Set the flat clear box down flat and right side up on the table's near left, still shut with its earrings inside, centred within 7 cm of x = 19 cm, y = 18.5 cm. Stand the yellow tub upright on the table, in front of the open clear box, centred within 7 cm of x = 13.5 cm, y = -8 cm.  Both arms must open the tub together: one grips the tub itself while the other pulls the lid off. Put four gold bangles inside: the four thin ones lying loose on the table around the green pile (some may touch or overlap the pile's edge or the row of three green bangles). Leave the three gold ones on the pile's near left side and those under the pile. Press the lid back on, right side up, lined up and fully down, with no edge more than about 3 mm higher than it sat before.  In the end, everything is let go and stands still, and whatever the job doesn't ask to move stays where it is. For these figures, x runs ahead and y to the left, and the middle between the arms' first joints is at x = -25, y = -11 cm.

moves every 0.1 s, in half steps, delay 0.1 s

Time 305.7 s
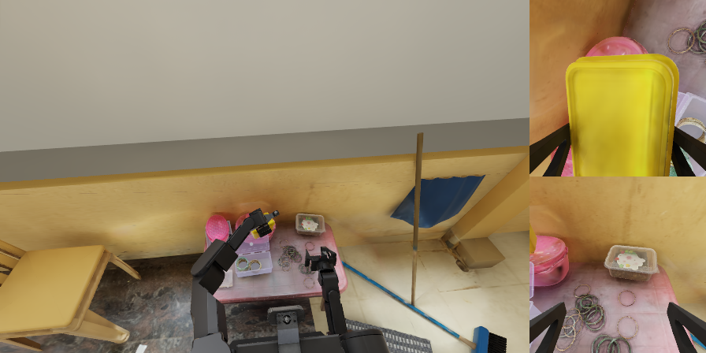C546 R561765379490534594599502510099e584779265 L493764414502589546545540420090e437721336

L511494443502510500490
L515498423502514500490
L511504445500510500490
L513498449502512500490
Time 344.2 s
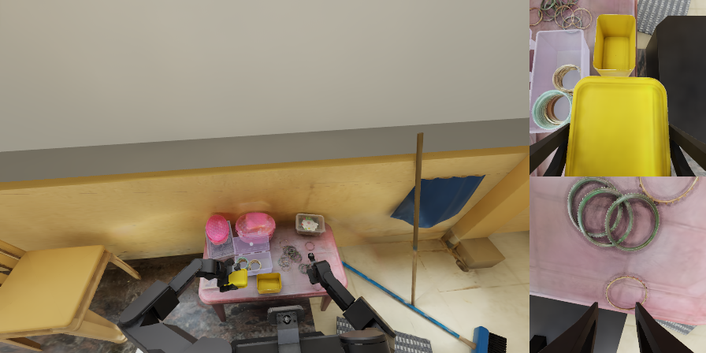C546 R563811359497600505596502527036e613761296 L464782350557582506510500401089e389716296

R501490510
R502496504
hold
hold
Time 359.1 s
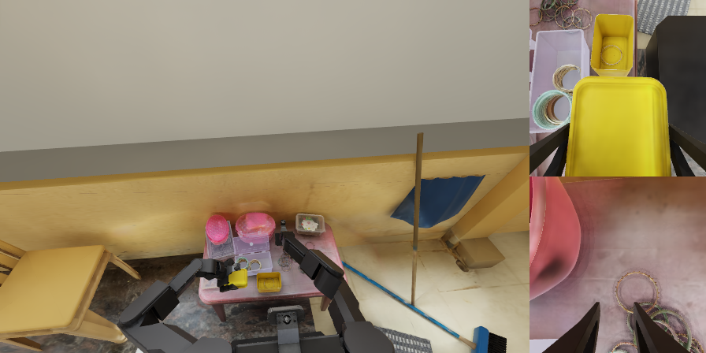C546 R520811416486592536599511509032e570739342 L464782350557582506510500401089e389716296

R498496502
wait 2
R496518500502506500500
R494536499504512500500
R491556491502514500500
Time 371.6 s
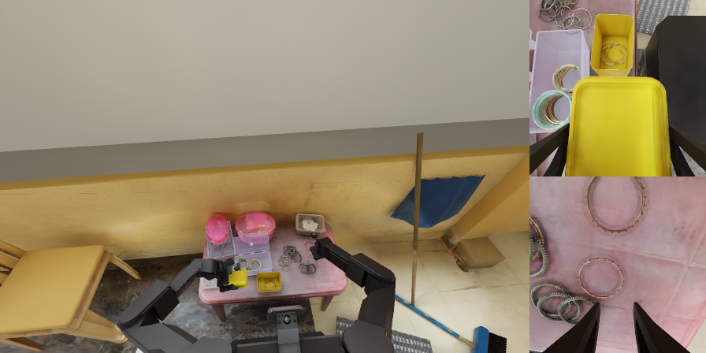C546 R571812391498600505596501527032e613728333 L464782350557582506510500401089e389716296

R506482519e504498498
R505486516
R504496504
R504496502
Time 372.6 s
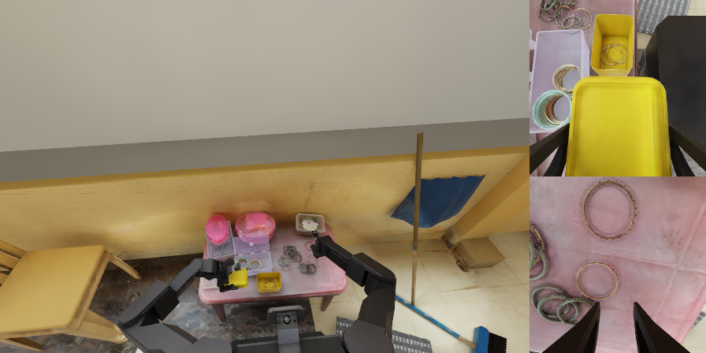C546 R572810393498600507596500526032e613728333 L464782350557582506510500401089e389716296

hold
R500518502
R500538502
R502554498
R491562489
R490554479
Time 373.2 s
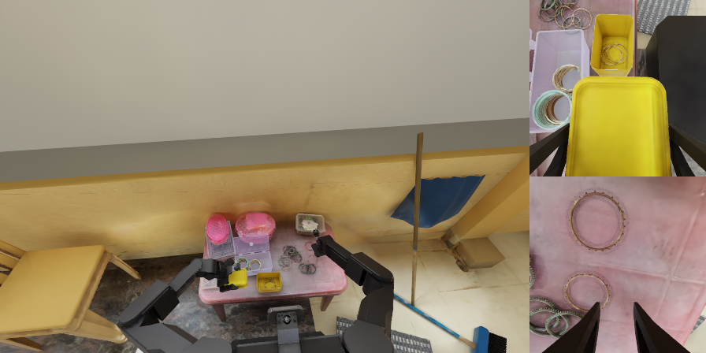C546 R574814396498600510597499526032e612729334 L464782350557582506510500401089e389716296

R496544476494500499500
R496532482
R493528483
R488526481
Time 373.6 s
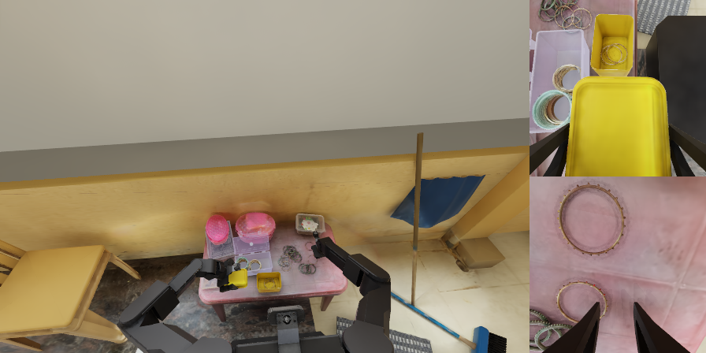C546 R574818396498600509597499525032e610731334 L464782350557582506510500401089e389716296

R488524481
R490522479496498500495
R490522479496498500495
R488520479496498502495
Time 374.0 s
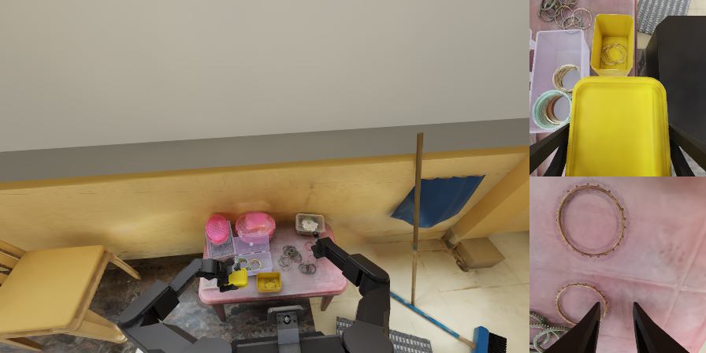C546 R574818396498600509597499525030e609731334 L464782350557582506510500401089e389716296

R486520481496498502495
R489516485496498502495
R491506493498500502495
R498502498498500500495
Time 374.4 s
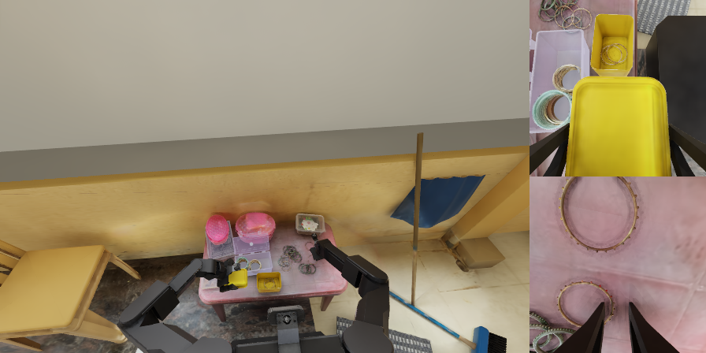C546 R573821394498600508597500526022e609732334 L464782350557582506510500401089e389716296

R502502498500500500495
R502502500500502500495
R502502498498500500495
R502502498498500500495
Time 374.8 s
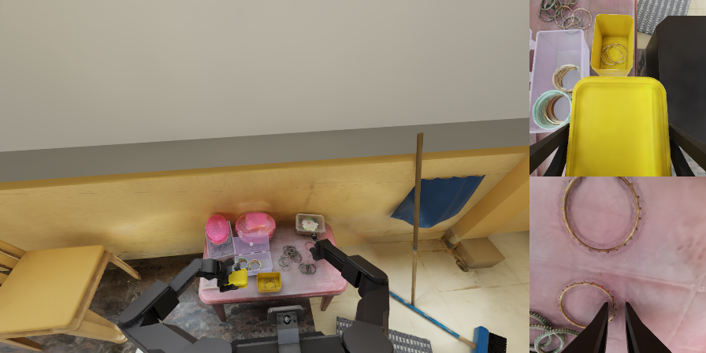C546 R573821394498600508597500526015e609732334 L464782350557582506510500401089e389716296

R500500500500500500495
R498500500500500500495
R498500500500500500495
R498500500500500500495
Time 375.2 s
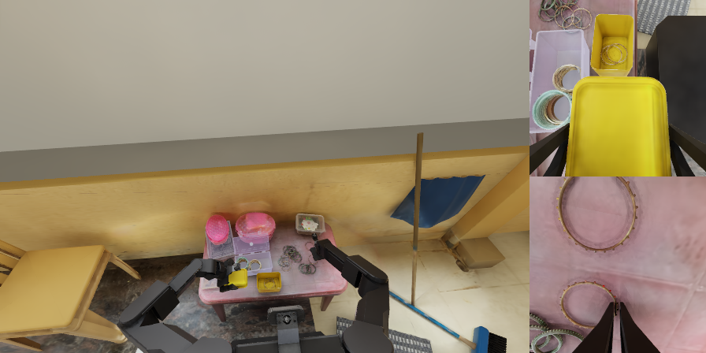C546 R573821394498600508597500526004e609732334 L464782350557582506510500401089e389716296

hold
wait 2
R497480506500500500508
R497462512
R497440508
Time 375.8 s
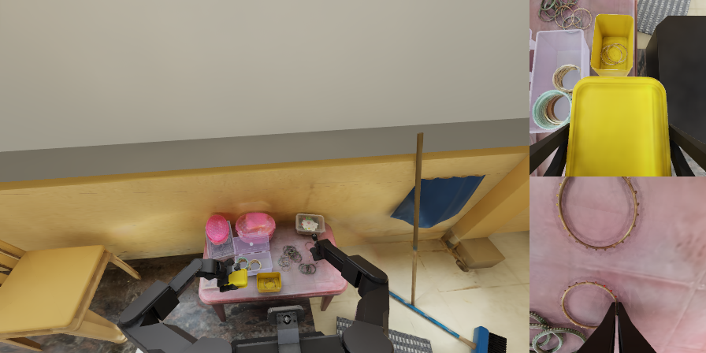C546 R573821393498600506597500526002e609732334 L464782350557582506510500401089e389716296

R499420506
R505434512508498503500
R501460516506498503500e517490493
R497480512
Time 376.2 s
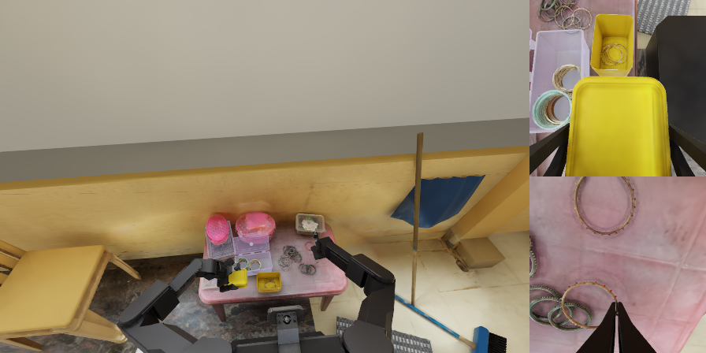C546 R573813391499600505597499526002e613729333 L464782350557582506510500401089e389716296

R495484514506500503500
R495494506
R496494504
R498496502
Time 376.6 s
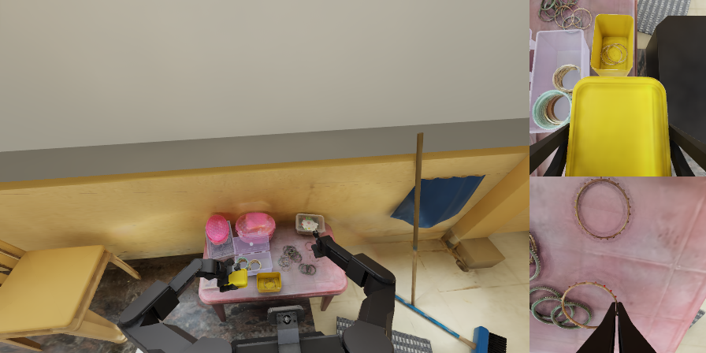C546 R573811393499600506597499526002e614729332 L464782350557582506510500401089e389716296

R498496502
hold
hold
hold
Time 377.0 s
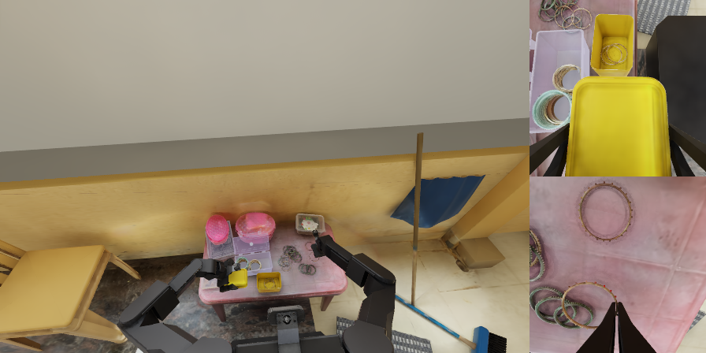C546 R573811393498600507597500526002e614729332 L464782350557582506510500401089e389716296

hold
R484484495500502500500
R467468489502504500500
R434446472504504502500
R417432458506504503500
R412442456506498505500
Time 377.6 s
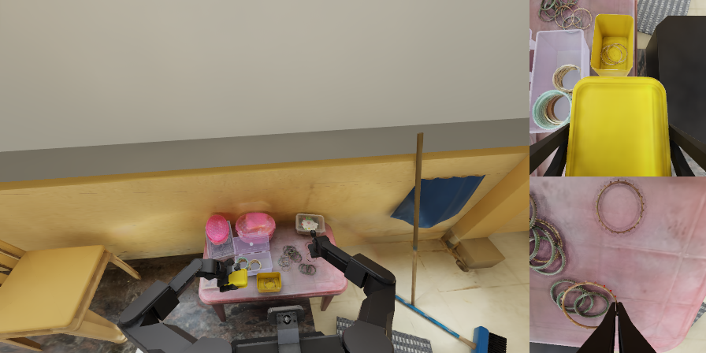C546 R566805389500600507598498520002e614729332 L464782350557582506510500401089e389716296

R420460457506498505500
R431472460504502502500
R443484467
R441496465500496502500
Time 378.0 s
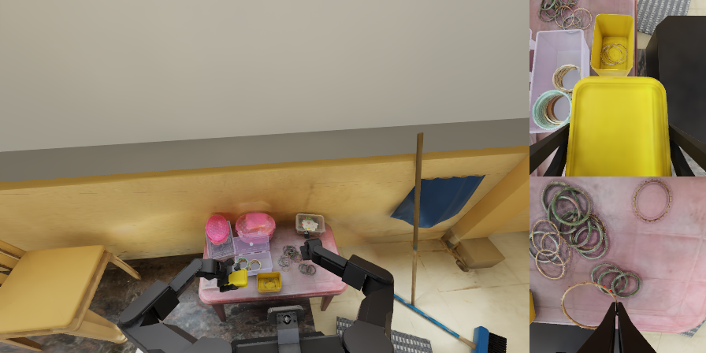C546 R554796383498599512599500517002e612730333 L464782350557582506510500401089e389716296

R443502461502502500500
R426504449500500500500
R439504458e466504519
R443506465500498502500e464500519
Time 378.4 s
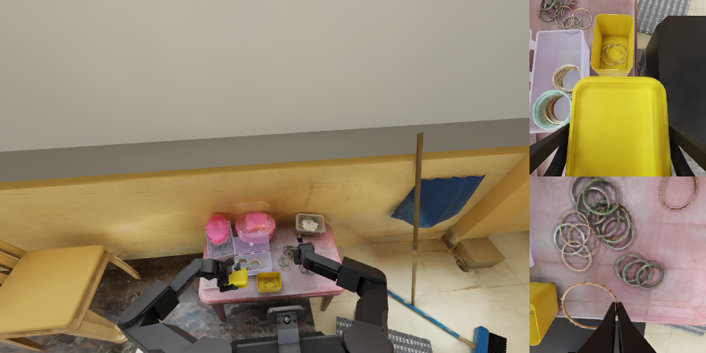C546 R543795376498599513599500514002e606733335 L464782350557582506510500401089e389716296

R445502467502502500500
R430494470504502500500
R438492476
R444496477502498500500
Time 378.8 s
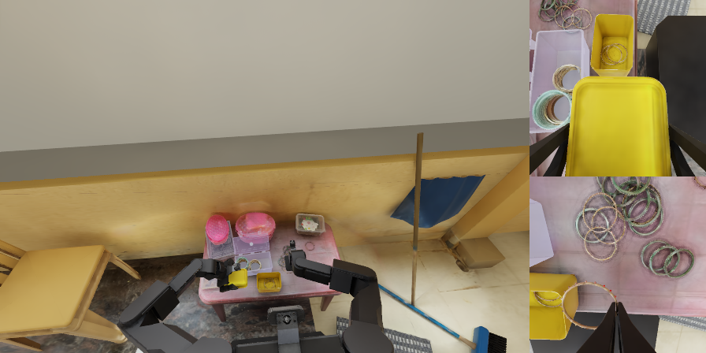C546 R532797369498599513599501511002e598735337 L464782350557582506510500401089e389716296

R450500475504504498500
R431502466502502498500
R440500473
R448504471502498500500
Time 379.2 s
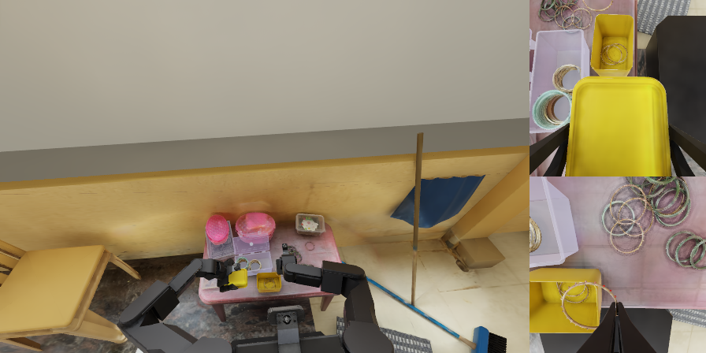C546 R522796365498599515600501508002e589738339 L464782350557582506510500401089e389716296

R455506470
R436510456502502498500
R445510461
R466534475496498498500
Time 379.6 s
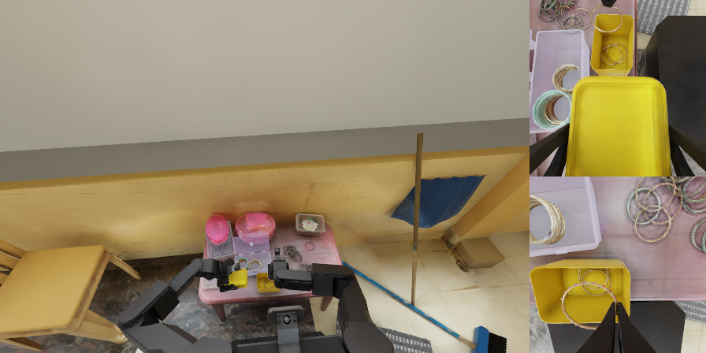C546 R511796359498598517600501506002e579741339 L464782350557582506510500401089e389716296

R489558487496502496500
R497574488492504495500
R495568491492504497500
R503558508494504497500
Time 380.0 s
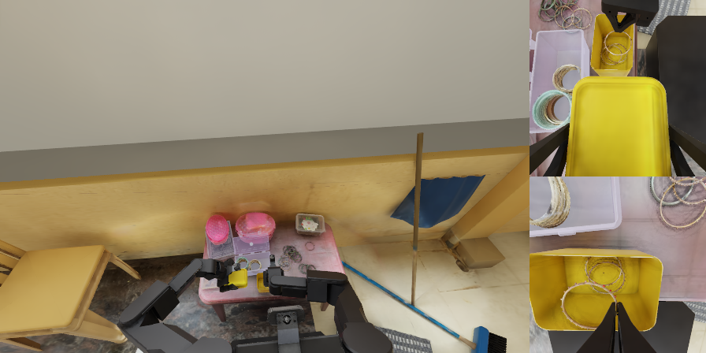C546 R508806355498599515600501507002e574747335 L464782350557582506510500401089e389716296

R507558509492504497500
R507554509492504497500
R503548508492504497500e488524477
R503528506494504497500e491516485
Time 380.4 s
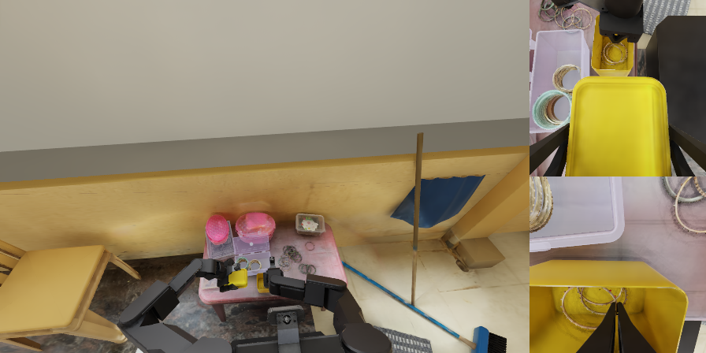C546 R508815356498599512600501507002e574752331 L464782350557582506510500401089e389716296

R504514502498506498500
R504506500498502498518
R502504500498500498518
R502504500498502498512
